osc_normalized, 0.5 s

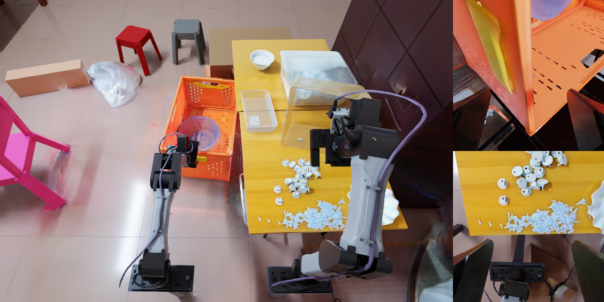R 276 -273 812, 51 0 -86, 2 -100 1, 87. L 621 175 312, 67 -6 -74, 73 -11 67, 86. Camera -114 28 1449, 55 -1 -84, 1 -100 2

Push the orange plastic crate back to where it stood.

[0.000, 0.000, 0.000, 0.000, 0.000, 0.000, -1.00, 0.083, 0.003, -0.069, -0.006, -0.002, 0.001, -0.99]
